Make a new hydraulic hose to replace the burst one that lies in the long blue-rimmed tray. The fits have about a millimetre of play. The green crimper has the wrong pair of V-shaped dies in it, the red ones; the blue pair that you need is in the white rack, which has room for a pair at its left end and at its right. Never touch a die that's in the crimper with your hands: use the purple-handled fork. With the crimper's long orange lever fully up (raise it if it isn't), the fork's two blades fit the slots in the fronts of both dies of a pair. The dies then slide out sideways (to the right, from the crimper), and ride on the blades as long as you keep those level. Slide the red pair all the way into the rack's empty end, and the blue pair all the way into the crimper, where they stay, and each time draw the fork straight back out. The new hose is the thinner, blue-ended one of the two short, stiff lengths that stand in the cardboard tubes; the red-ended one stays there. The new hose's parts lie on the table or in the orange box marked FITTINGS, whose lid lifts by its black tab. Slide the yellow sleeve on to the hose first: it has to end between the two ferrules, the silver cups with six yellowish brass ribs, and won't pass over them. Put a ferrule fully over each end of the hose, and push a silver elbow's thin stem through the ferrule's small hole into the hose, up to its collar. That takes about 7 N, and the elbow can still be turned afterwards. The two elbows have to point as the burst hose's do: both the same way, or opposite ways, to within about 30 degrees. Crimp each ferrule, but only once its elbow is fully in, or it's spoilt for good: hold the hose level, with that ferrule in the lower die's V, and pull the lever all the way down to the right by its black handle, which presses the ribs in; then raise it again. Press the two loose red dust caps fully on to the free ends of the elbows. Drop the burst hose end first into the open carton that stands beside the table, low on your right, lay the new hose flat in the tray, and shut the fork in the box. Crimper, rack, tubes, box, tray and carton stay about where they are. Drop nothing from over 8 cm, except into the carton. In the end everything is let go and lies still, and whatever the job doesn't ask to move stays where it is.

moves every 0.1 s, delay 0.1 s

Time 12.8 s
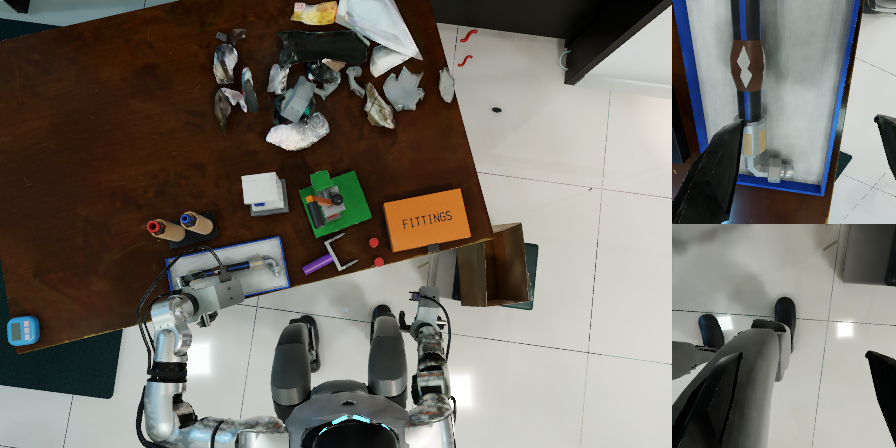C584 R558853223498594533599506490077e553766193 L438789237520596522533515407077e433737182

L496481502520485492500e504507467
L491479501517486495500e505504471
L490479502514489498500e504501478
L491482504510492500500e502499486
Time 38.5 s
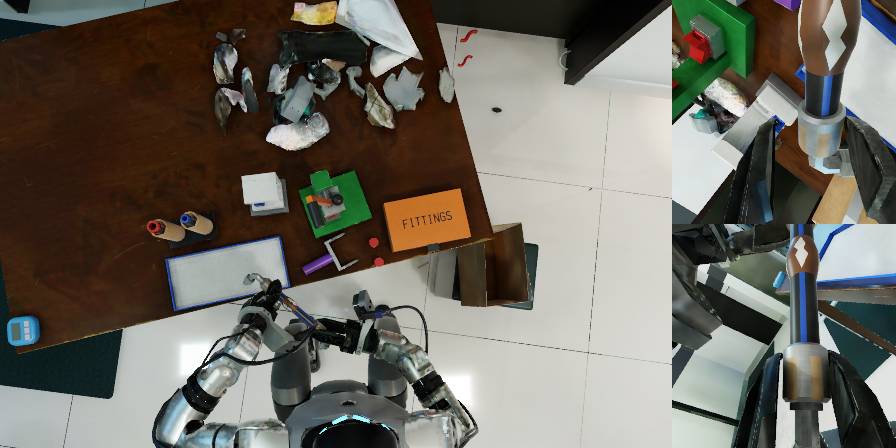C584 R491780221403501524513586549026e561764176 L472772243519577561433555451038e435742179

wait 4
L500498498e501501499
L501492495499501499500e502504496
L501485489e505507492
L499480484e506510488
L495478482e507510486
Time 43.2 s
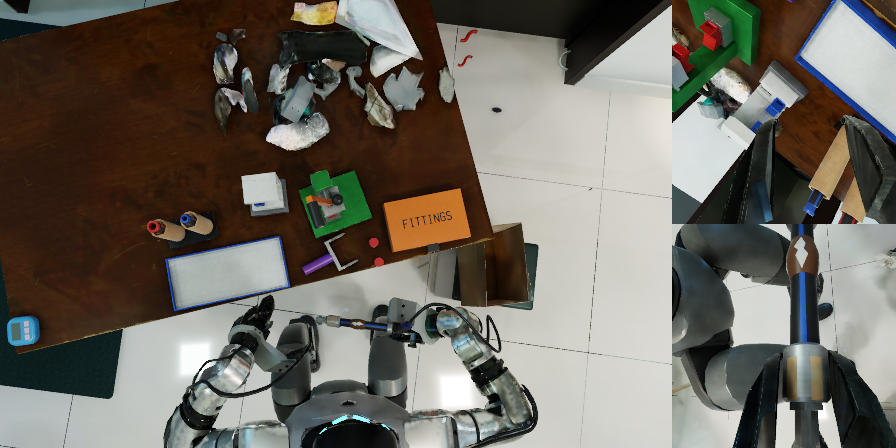C584 R534791218430570488520536591026e583745186 L470763236519577561433556451038e438746174

R506501508502502497490
R506501507502502497490
R506501507502502498490
R506500507502501498490
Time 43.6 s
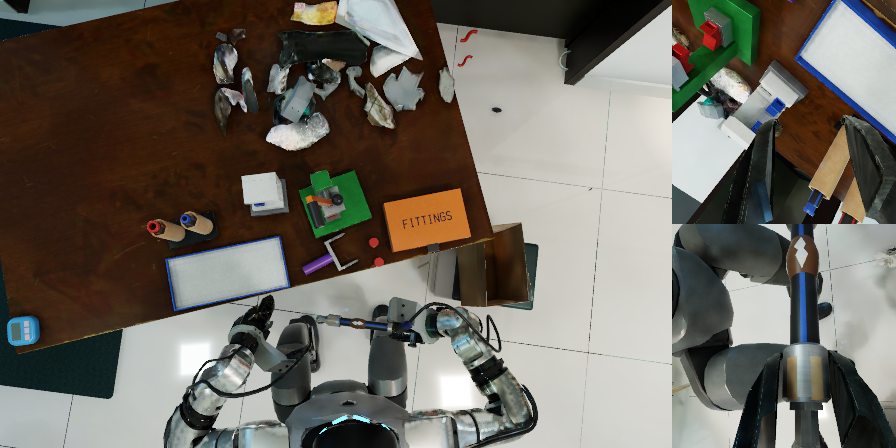C584 R534791219430571488520536591026e583745186 L470763236519577561433556451038e438746174

R511504510503503495490e501498501
R525513518505507488490e501498500
R548524529509513477490e502496500
R574531539512518466490e503495499
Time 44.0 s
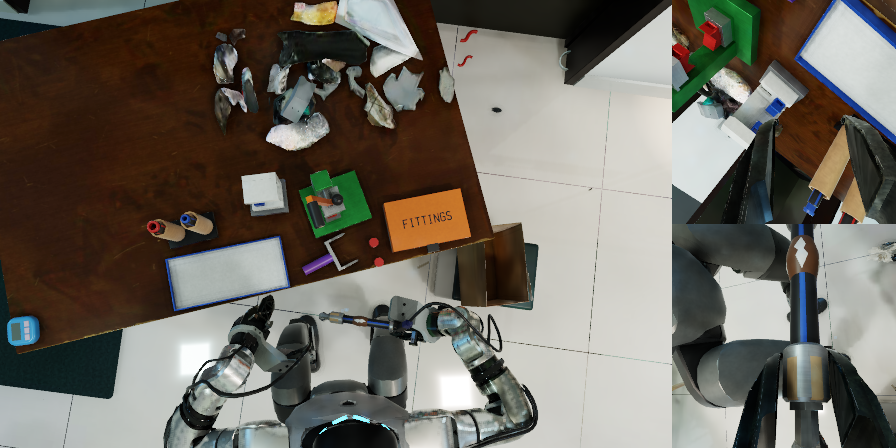C584 R539795222437577493527530591026e584744186 L470763236519577561433556451038e438746174

R597530543515522458490e503494499
R615522543517523452490e503493499
R629509538517523448490e504493500
R632493531517521447490e504493500
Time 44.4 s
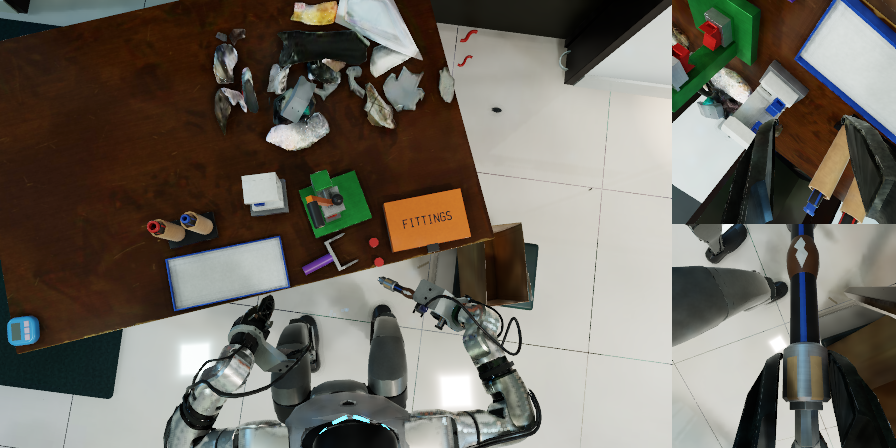C584 R571804233482597516555496583026e584743185 L470763236519577561433556451038e438746174

R627479521515519449490e503493500
R613468514513516453490e503493500
R591464509511512461490e503494500
R565469505508508472490e502495500
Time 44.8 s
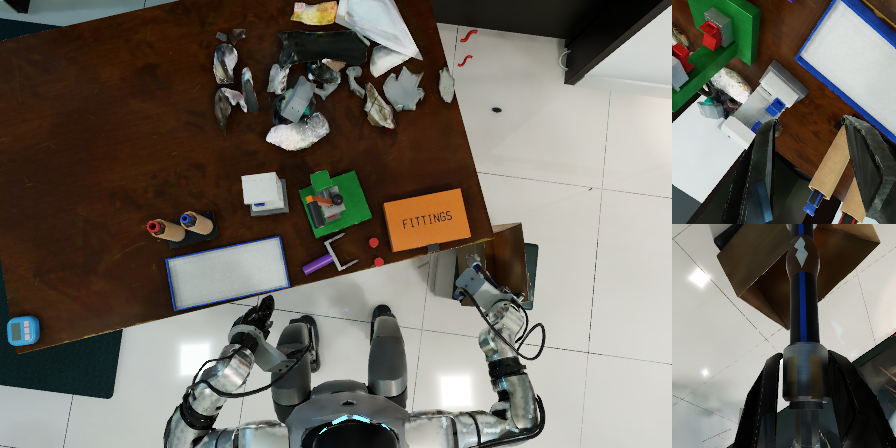C584 R605800237533590527557458571026e585742185 L470763236519577561433556451038e438746174

R540477505505505483490e502496500
R525482505504503490490
R519485505503502492490
R517486504503502493490
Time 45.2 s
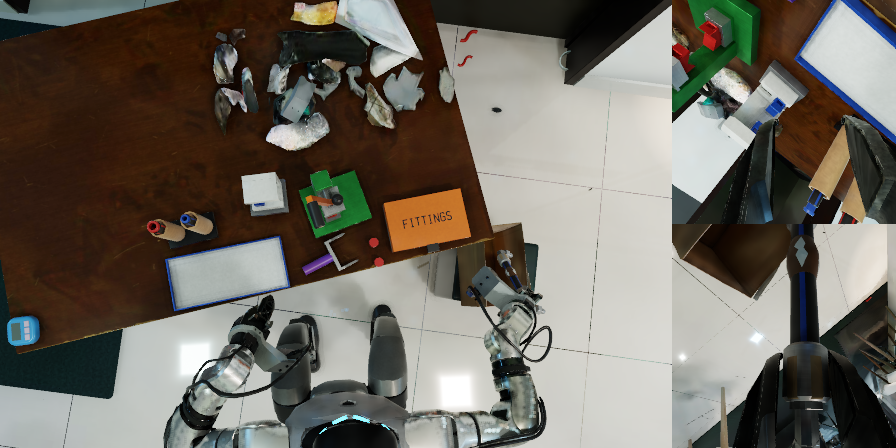C584 R611798237542586528554452569026e585741185 L470763236519577561433556451038e438746174

R517486505503502493490
R516486505503502493490
R516486505503502493490
R516486504503502493490
R516486505503501494490
R515486505503501494490
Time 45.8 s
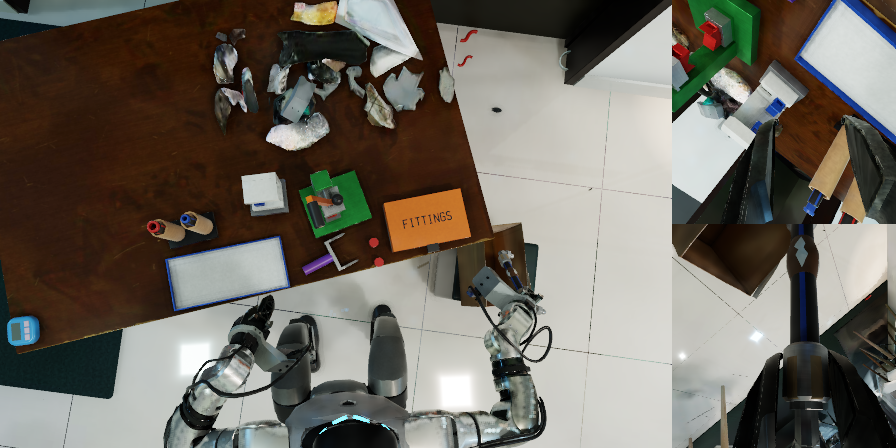C584 R611798237542586528554451569026e585741185 L470763236519577561433556451038e438746174

R515486505504502494490
R516487504504502494490
R516487505503502494490
R515487505503502494490
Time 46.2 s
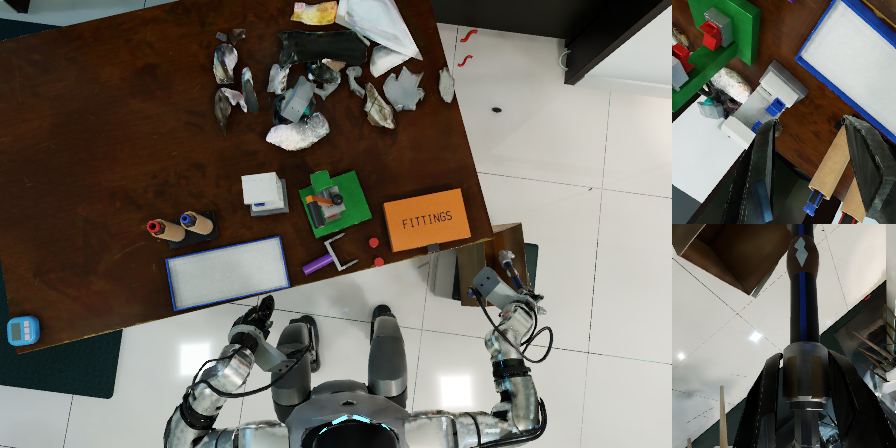C584 R612797237542586528554451569026e585741185 L470763236519577561433556451038e438746174

R515487505503502494490
R515488503503502494490
R515488504503502494490
R515488504503502494490
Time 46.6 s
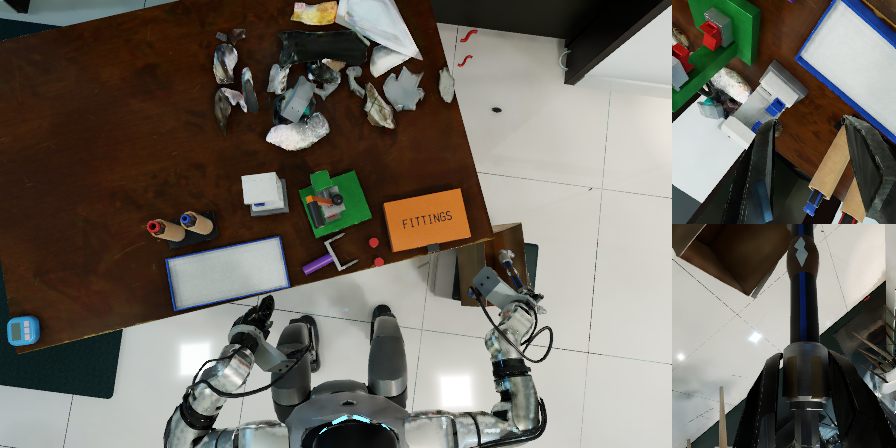C584 R612797237542586528554451569026e585741185 L470763236519577561433556451038e438746174

R515487505503502494490
R515487505503502494490
R515487505503502494490
R515487505503502494490
R515487505503502494490
R513489504503502495490
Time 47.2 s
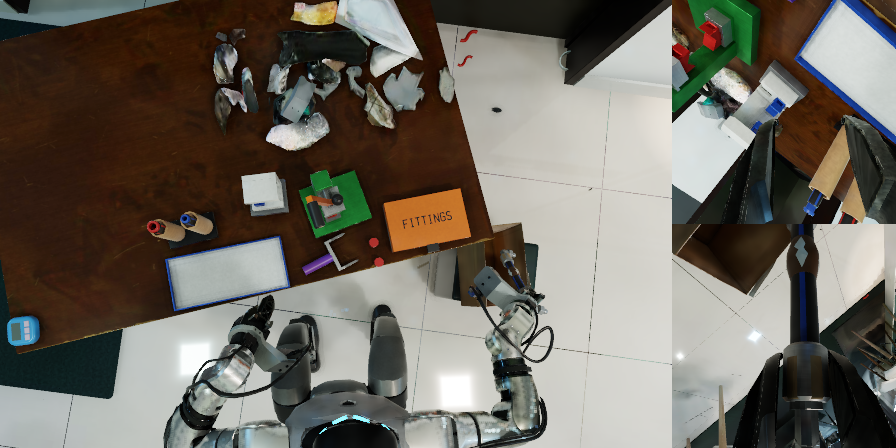C584 R613796238544585528553450568026e585741185 L470763236519577561433556451038e438746174

R508493503502501496490
R504496502
R503497501
R502498500
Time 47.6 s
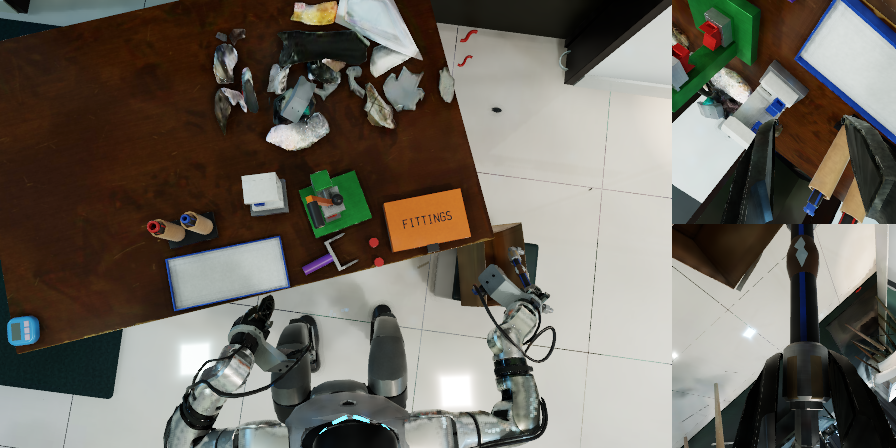C584 R615795238547583529553447567026e585741185 L470763236519577561433556451038e438746174

R502499500
R502499500
R502499500
R502499500
R502499500
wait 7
R500502499e500500500
R500509497498499500490e499502502
R499520495495498500490e497506504
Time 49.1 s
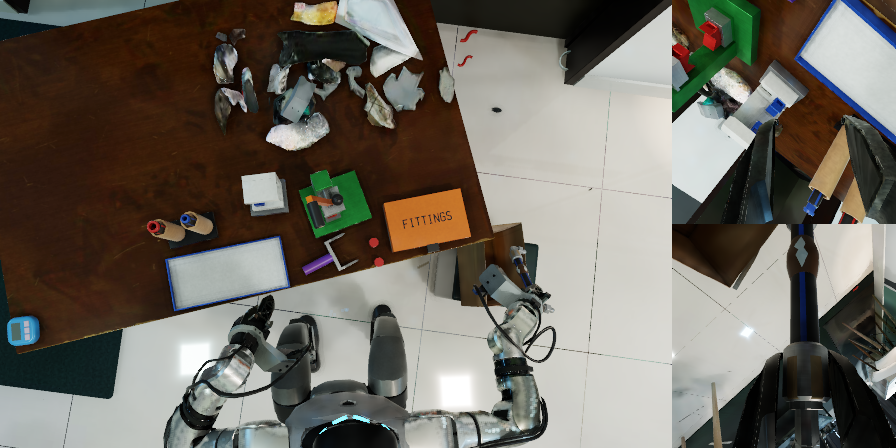C584 R615795238548583530551446567026e585741185 L470763236519577561433556451038e438746174

R498531492492497501490e495509507
R496540489490495500490e493512509
R497544486489492498490e492513510
R495547484488490498490e490514512
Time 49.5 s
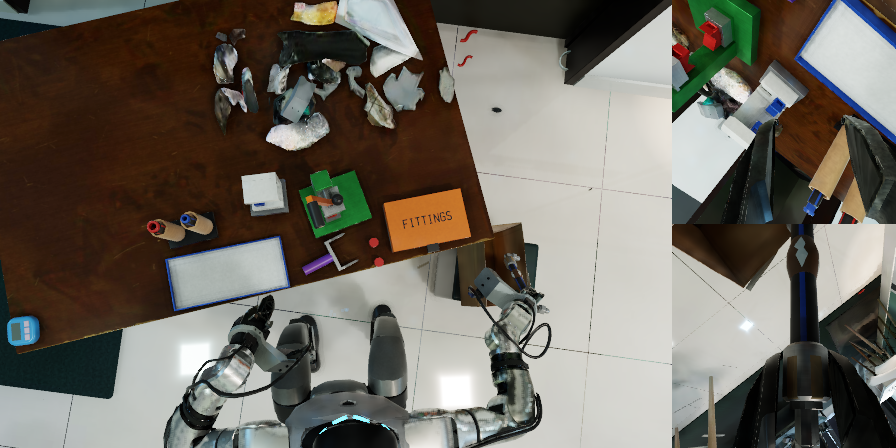C584 R615804236547584525548451573026e584744188 L470763236519577561433556451038e438746174

R495546485487488497490e489514514
R495543486487486496490e488514516
R496539486487484494490e487513516
R499532489488482493490e486511516
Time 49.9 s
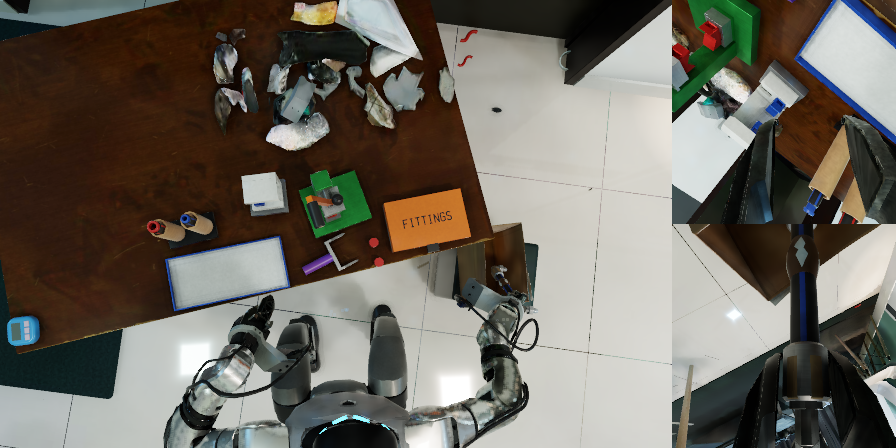C584 R614819233548585522533459585026e580748193 L470763236519577561433556451038e438746174

R502524494490482492490e486510516
R504516499492481492490e487508515
R506509503493482491490e488506514
R507503506495484491490e489505513
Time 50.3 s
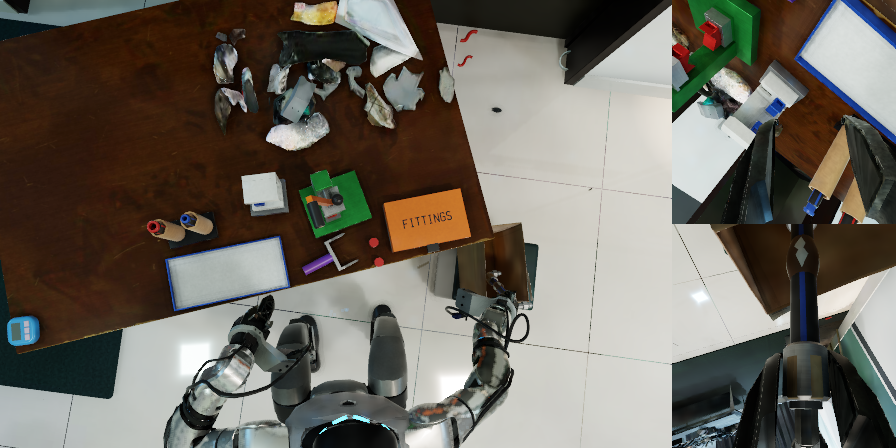C584 R614826234550582526507466594026e575752198 L470763236519577561433556451038e438746174

R507499507496487492490e490504511
R507497507497490494490e493502508
R505498504498493496490e494502506
R503499501498497497490e497501503
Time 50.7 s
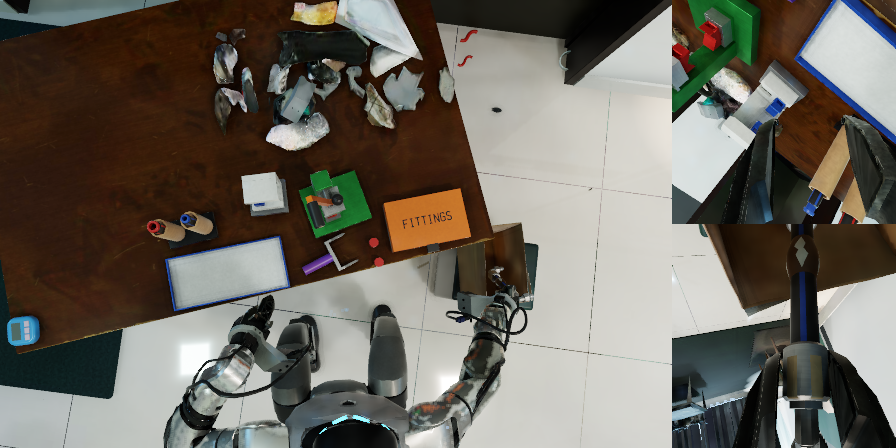C584 R615826238551579532488469594026e572753202 L470763236519577561433556451038e438746174

R502500499
R502499499
R503499498
R502500499
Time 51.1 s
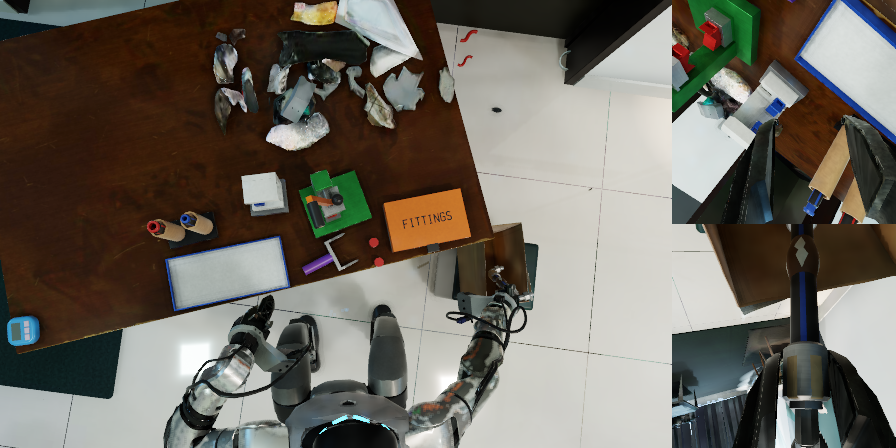C584 R615826238552579533487470594026e571753203 L470763236519577561433556451038e438746174

R502500498
R503499498
R502499499
R502500498
